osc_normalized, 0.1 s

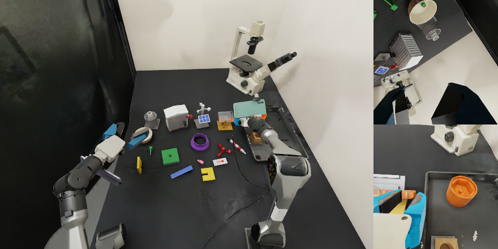R 600 -310 87, 78 4 -62, 5 -100 0, 36. L 331 262 283, 89 -14 -44, 36 81 46, 103. Camera -112 -6 858, 66 1 -75, 1 -100 -1

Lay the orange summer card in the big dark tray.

[0.015, 0.000, -0.012, 0.000, 0.000, 0.000, 0.53, -0.003, 0.004, 0.000, 0.000, -0.007, -0.001, -0.37]
